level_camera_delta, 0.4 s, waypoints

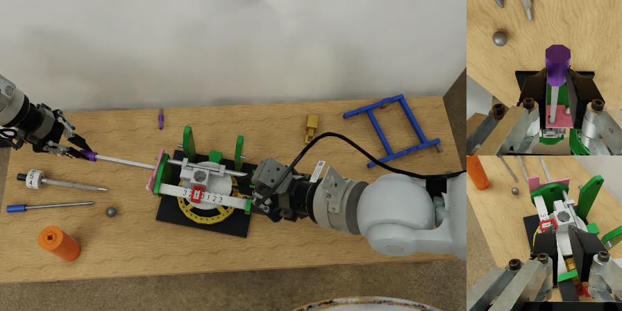R 10 746 281, -69 63 37, 45 -3 89, 17. L -311 872 396, 48 88 -8, 20 -2 98, 19. Camera 1214, 0 91 41, 100 0 0

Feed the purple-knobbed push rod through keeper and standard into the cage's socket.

R500500500500500500501 L513499497500500500481
